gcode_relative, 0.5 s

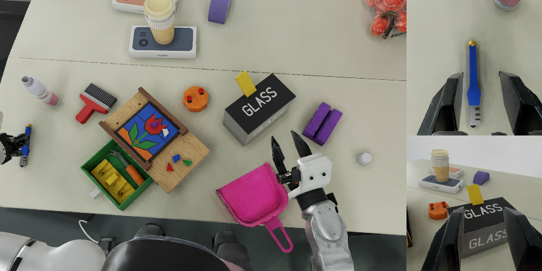R 288 -140 181, 89 46 -5, 46 -89 4, 33. L 246 440 55, 60 9 -80, 18 -98 2, 32. Camera 70 -22 728, 34 6 -94, 16 -99 0

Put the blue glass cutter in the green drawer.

T1 G91 G1 X0.0 Y0.0 Z0.0 A0.0 B0.0 C0.0 S34.1
T2 G91 G1 X0.1 Y0.1 Z-0.1 A0.0 B0.0 C0.0 S32.0
